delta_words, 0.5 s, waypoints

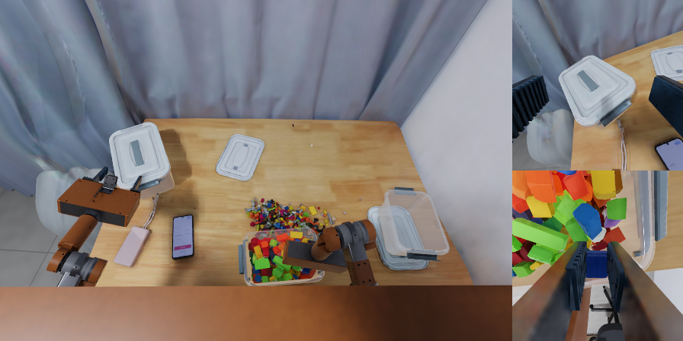R 150 766 179, 1 100 6, 99 0 -16, 16. L -403 607 395, -2 37 93, 94 33 -11, 88. Base. Camera 920, 0 83 56, 100 0 0

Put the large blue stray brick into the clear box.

R down 2 near 1 close 16 L right 0 tipaway 0 B499500500
